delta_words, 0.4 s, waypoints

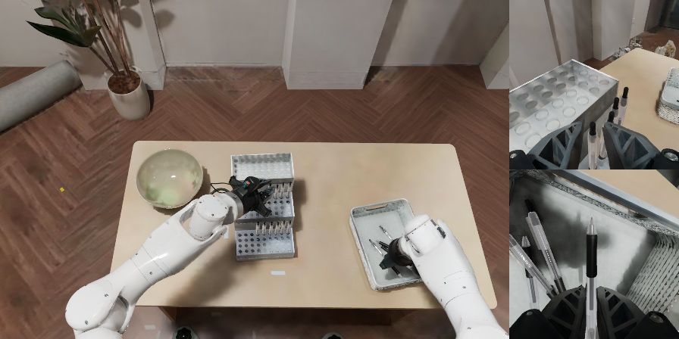R 413 1244 395, -7 99 9, -83 -1 -55, 8. L 43 1058 552, 63 48 61, 69 2 -73, 17. Camera 1300, 0 87 50, 100 0 0

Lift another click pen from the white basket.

R left 9 up 89 away 21 tipaway 7 cw 1 tipright 6 close 8 L left 23 up 40 near 20 tipaway 0 close 1
